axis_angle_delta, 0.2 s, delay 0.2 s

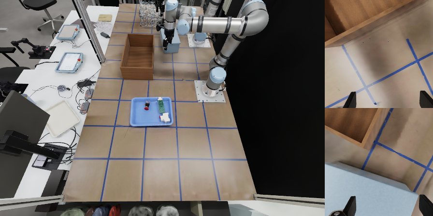R 467 -331 292, 5 6 -100, 46 -89 -3, 88. L 391 138 279, 0 -5 -100, -45 -89 4, 88. Camera 468 1133 999, -4 -50 -86, -100 0 4

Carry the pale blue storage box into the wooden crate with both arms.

right position: -1.1 -2.1 -1.4; rotation: 0.16 -0.13 0.98 9.1
left position: -0.9 -3.3 -1.3; rotation: -0.18 -0.20 -0.96 7.5
